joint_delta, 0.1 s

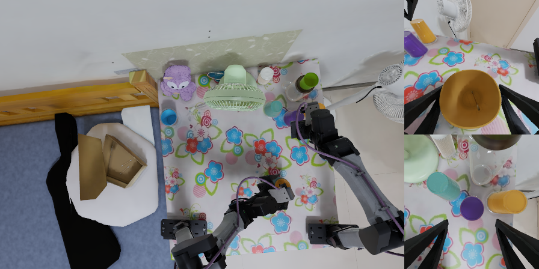R joints 19 111 83 -34 4 7, 451 -167 119, 47 8 -88, 18 -98 0, 78. L joints -64 102 40 29 1 1, 193 -93 85, 35 -77 -54, -91 -42 -1, 89. Camera 329 162 1057, 7 7 -99, 1 -100 -7

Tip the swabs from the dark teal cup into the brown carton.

R500478508490501505499 L503501497515509501501
